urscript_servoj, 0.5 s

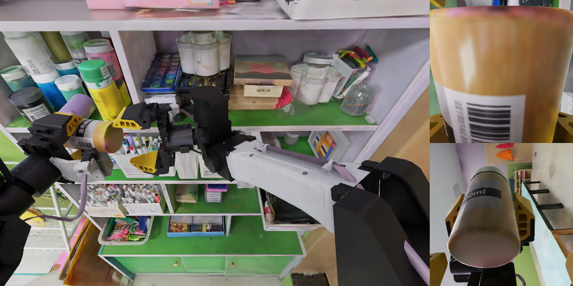R joints 35 118 91 23 -61 89, 362 187 342, -11 99 -3, -6 -3 -100, 94. L joints 20 63 38 23 33 90, 371 277 358, 97 -23 -3, -3 -1 -100, 62. Camera 72 8 617, 73 0 -69, 0 -100 -1
servoj([0.6060, 2.0556, 1.5802, 0.3945, -1.0712, 1.5594]) # right
rq_move(0) # right
servoj([0.3428, 1.1005, 0.6712, 0.4001, 0.5817, 1.5707]) # left
rq_move(86) # left

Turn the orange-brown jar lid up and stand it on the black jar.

servoj([0.6578, 2.1129, 1.7249, 0.3417, -1.0035, 1.5517]) # right
servoj([0.3428, 1.1005, 0.6712, 0.4001, 0.5817, 1.5699]) # left
rq_move(119) # left
